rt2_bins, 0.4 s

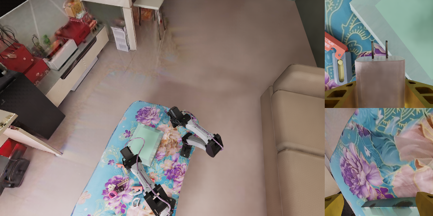R 187 -368 132, 46 -37 -80, -65 48 -59, 73. L 327 39 116, 25 -20 -95, -62 -79 1, 43. Camera 32 241 1269, 19 -50 -84, -94 -35 0

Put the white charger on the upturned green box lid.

0 128 128 128 128 128 128 56 138 91 128 128 128 125 150
